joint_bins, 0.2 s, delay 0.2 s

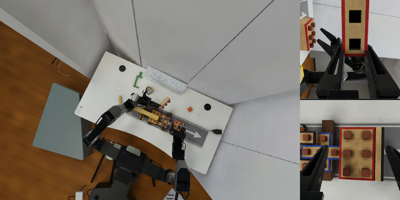R joints 21 96 -37 -18 -10 17, 356 -229 136, 66 9 -74, 2 -99 -10, 88. L joints -25 138 -76 -68 -57 -99, 436 -29 214, 13 -99 5, 17 7 98, 31. Camera 330 -4 1430, 10 4 -99, 41 -91 0

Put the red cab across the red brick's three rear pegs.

116 130 114 140 159 138 125 118 131 119 134 141 124 1
